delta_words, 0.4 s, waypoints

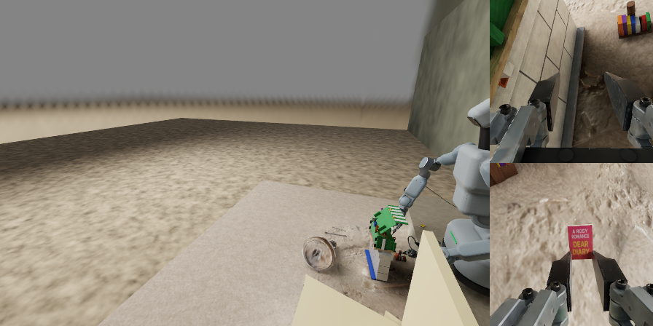R 1202 1124 1783, -48 81 -33, -68 -10 73, 20. L 1061 1027 1383, -8 57 82, 92 36 -17, 40. Camera 1219, 0 28 96, 100 0 0

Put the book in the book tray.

R left 15 down 7 near 62 tipnear 6 ccw 1 tipleft 9 close 20 L right 10 down 20 away 25 tipnear 4 cw 7 tipleft 8 close 1
